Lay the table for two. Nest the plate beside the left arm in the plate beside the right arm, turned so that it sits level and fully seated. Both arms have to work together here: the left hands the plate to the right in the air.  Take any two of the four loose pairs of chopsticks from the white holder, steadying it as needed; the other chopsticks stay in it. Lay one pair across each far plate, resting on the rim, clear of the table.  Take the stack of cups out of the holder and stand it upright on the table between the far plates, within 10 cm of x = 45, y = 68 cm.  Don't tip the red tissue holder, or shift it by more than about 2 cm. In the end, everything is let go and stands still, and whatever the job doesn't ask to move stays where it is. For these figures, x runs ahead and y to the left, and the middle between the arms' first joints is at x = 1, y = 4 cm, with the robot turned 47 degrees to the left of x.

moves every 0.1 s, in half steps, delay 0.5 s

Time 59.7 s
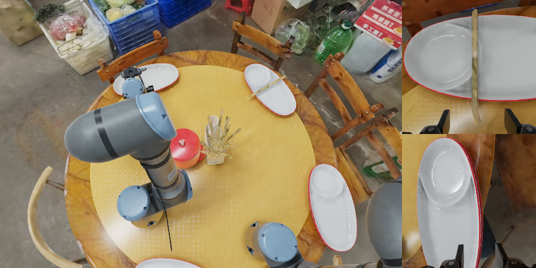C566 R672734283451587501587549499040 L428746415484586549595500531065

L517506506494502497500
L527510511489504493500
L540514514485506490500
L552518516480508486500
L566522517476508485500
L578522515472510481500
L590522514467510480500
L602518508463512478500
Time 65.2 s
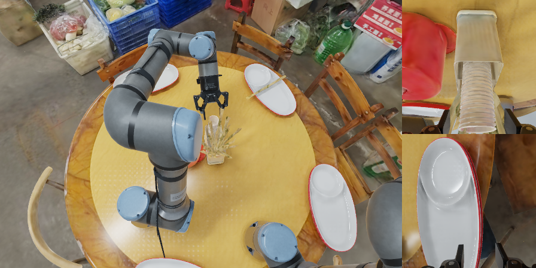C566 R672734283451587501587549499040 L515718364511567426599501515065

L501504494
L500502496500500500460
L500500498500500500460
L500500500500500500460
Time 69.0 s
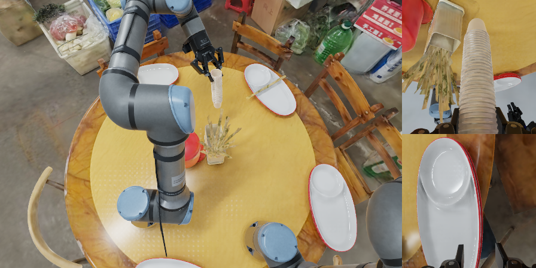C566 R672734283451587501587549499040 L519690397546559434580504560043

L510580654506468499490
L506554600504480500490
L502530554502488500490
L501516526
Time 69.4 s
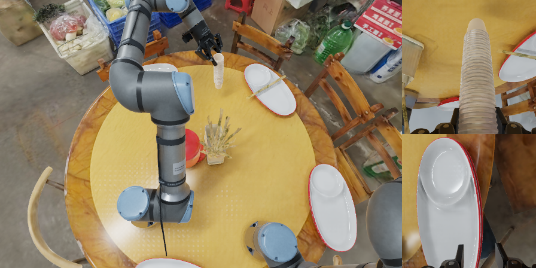C566 R672734283451587501587549499040 L523704429557564449565502576043

L501510512
L501506506
L500504502
L500504502
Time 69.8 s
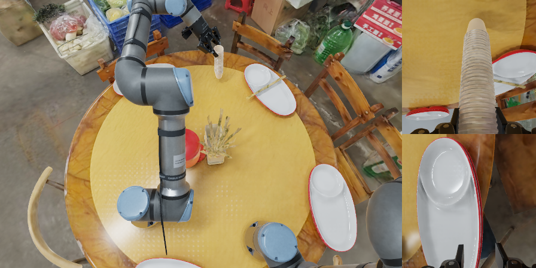C566 R672734283451587501587549499040 L524714449564566460553500585043

hold
hold
hold
hold
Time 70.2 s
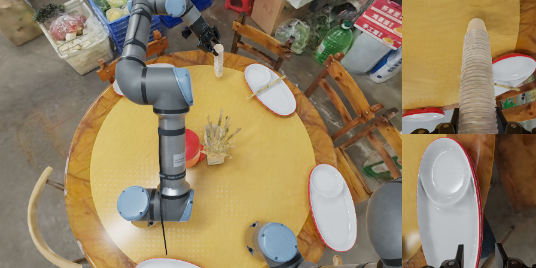C566 R672734283451587501587549499040 L524715451565566461552500586043

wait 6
L500510500502500502490
L500522500
L500534498
L500540496
L502534496
L502528498
L502520498
L502514498
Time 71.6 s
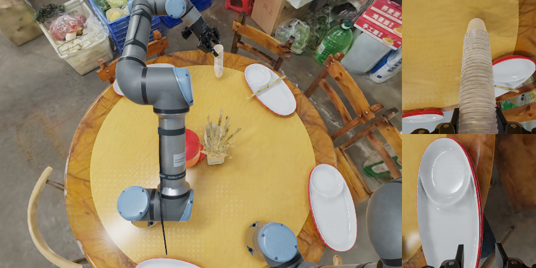C566 R672734283451587501587549499040 L524717452565566462551500586043

L502512498
L502510496
L502508496
L502506496
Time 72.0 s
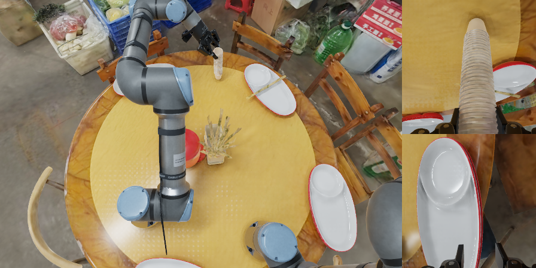C566 R672734283451587501587549499040 L524722452564566462551499586043

L502504498500500500540
L500502498500500500540
L500500498500500500540
L500498498500500500540
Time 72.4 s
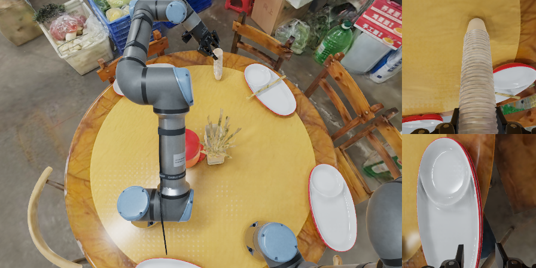C566 R672734283451587501587549499040 L524723452564566462551499586043

L500498498502500500537
L500498498502500500523
L481476510502500500508
L462456522500500500505
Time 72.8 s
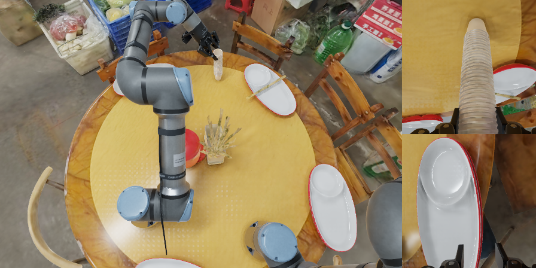C566 R672734283451587501587549499040 L524724452564566462551499586047

L438430537
L419416548
L413412550
L411410551
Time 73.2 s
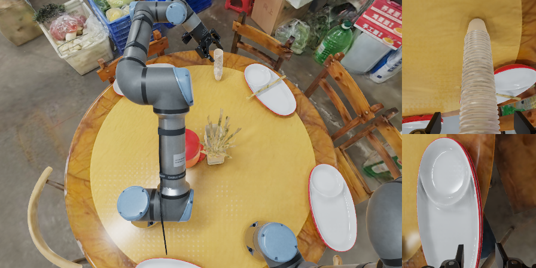C566 R672734283451587501587549499040 L524724451564566462551499586085

L434434536
L454456523
L473476511
L487488506
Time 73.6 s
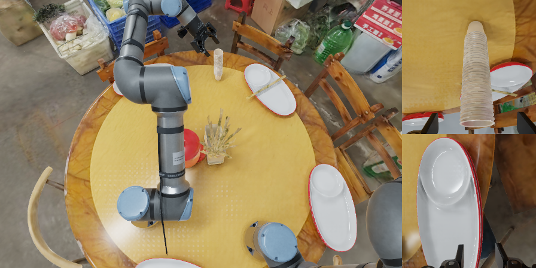C566 R672734283451587501587549499040 L518716455565566462551499586088

L492496503
L496498502
hold
hold
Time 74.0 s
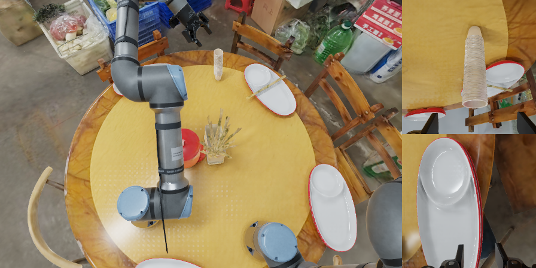C566 R672734283451587501587549499040 L510708460565566462551499586088

hold
hold
hold
hold
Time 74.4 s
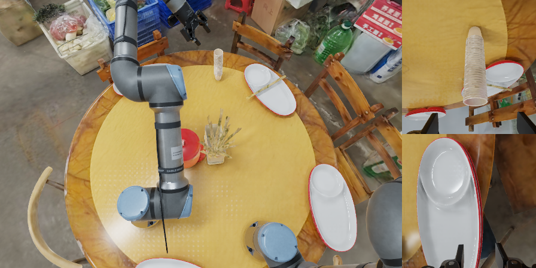C566 R672734283451587501587549499040 L508707461565566462551499586088

hold
hold
hold
hold
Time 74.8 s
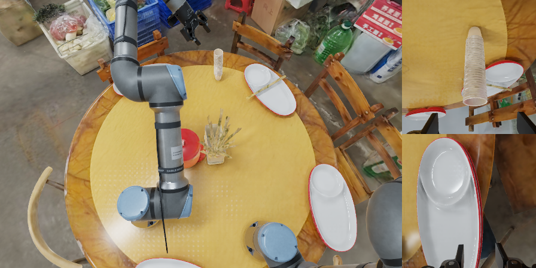C566 R672734283451587501587549499040 L508707461565566462551499586088

hold
hold
hold
hold
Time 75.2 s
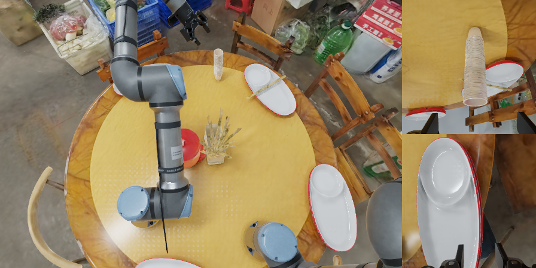C566 R672734283451587501587549499040 L508707461564566462551499586088

done
